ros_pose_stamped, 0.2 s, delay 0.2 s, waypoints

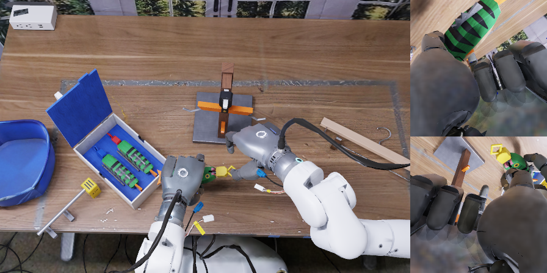R 401 -19 268, 3 13 -99, -100 -6 -4, 37, tips -74 -138 227, -72 -184 229, -35 -148 128, -15 -150 123, 1 -156 118. L 403 66 164, 33 0 -95, 94 9 32, 47, tips -61 142 222, -61 201 222, -27 155 120, -5 155 118, 13 161 109. Camera 53 51 1195, 40 -1 -92, -1 -100 0
right_pose: {position: {x: 0.4005, y: -0.0193, z: 0.2677}, orientation: {x: -0.728, y: 0.682, z: 0.030, w: 0.058}}
right_gripper: {position: 0.0370}
right_thumb: {thumb_x: -0.0744, thumb_y: -0.1377, thumb_z: 0.2271}
right_index: {index_x: -0.0724, index_y: -0.1844, index_z: 0.2286}
right_middle: {middle_x: -0.0347, middle_y: -0.1479, middle_z: 0.1282}
right_ring: {ring_x: -0.0149, ring_y: -0.1501, ring_z: 0.1229}
right_little: {little_x: 0.0011, little_y: -0.1563, little_z: 0.1176}
left_pose: {position: {x: 0.4032, y: 0.0659, z: 0.1636}, orientation: {x: 0.664, y: 0.729, z: 0.111, w: 0.122}}
left_gripper: {position: 0.0474}
left_thumb: {thumb_x: -0.0614, thumb_y: 0.1420, thumb_z: 0.2218}
left_index: {index_x: -0.0615, index_y: 0.2006, index_z: 0.2222}
left_middle: {middle_x: -0.0271, middle_y: 0.1549, middle_z: 0.1198}
left_ring: {ring_x: -0.0052, ring_y: 0.1550, ring_z: 0.1179}
left_little: {little_x: 0.0130, little_y: 0.1613, little_z: 0.1092}

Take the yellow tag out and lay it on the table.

right_pose: {position: {x: 0.3896, y: 0.0090, z: 0.2293}, orientation: {x: -0.726, y: 0.684, z: 0.026, w: 0.064}}
right_gripper: {position: 0.0394}
right_thumb: {thumb_x: -0.0740, thumb_y: -0.1385, thumb_z: 0.2270}
right_index: {index_x: -0.0724, index_y: -0.1843, index_z: 0.2286}
left_pose: {position: {x: 0.3960, y: 0.0809, z: 0.1635}, orientation: {x: 0.665, y: 0.724, z: 0.159, w: 0.088}}
left_gripper: {position: 0.0000}
left_ring: {ring_x: -0.0052, ring_y: 0.1551, ring_z: 0.1178}
